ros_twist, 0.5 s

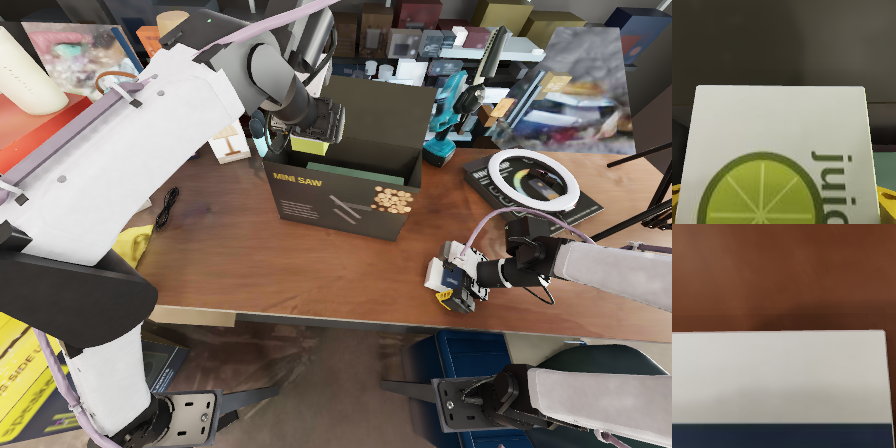R 243 -288 18, 25 52 -82, 90 -43 0, 93. L 462 18 285, 66 -20 -72, -28 -96 0, 66. Camera 52 -4 562, 55 -4 -84, -4 -100 2

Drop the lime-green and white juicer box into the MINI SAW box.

right_twist: {linear: {x: 0.000, y: 0.000, z: 0.000}, angular: {x: 0.00, y: 0.00, z: 0.00}}
right_gripper: {position: 0.094}
left_twist: {linear: {x: 0.001, y: -0.011, z: -0.089}, angular: {x: 0.01, y: 0.01, z: -0.01}}
left_gripper: {position: 0.061}
